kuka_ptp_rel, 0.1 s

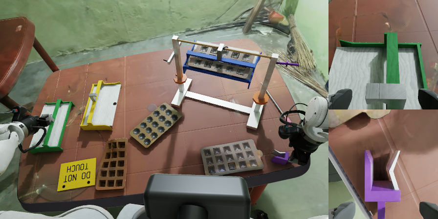R joints 50 -40 -86 -112 58 22 30, 334 -307 74, 3 9 -100, 97 -24 1, 55. L joints -25 0 54 -66 -89 10 -19, 445 650 112, 77 7 -64, 10 -100 0, 57. Camera -4 -11 851, 54 17 -82, 9 -99 -14

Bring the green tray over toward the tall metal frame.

R: GRIP(56.3)
L: PTP_REL {A1 0.36, A2 -0.50, A3 0.30, A4 0.35, A5 -0.66, A6 -0.41, A7 -0.05}
L: GRIP(56.0)
